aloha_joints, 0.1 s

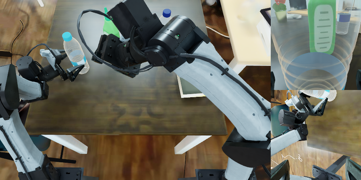R joints 51 113 132 -67 -11 62, 289 93 317, 27 63 -73, -2 -75 -66, 68. L joints 15 125 51 63 65 10, 464 276 80, 64 -77 -8, -77 -64 0, 97. Camera -3 7 749, 43 1 -90, 1 -100 -1
[0.257, 2.188, 0.888, 1.108, 1.128, 0.175, 0.99, 0.888, 1.967, 2.300, -1.166, -0.184, 1.086, 0.69]

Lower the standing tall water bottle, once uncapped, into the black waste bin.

[0.240, 2.215, 0.903, 1.137, 1.104, 0.152, 1.00, 0.890, 1.959, 2.288, -1.158, -0.182, 1.087, 0.70]
